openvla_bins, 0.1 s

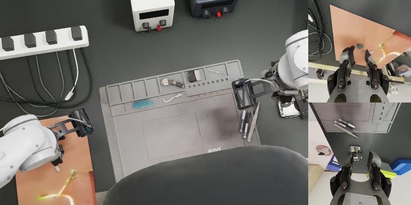R 298 -38 963, 1 18 98, -22 -96 18, 44. L -260 122 1026, -1 16 99, 47 87 -13, 28. Camera 1078, 0 -17 -99

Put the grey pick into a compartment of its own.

128 128 128 128 128 128 94 128 129 132 128 128 127 61
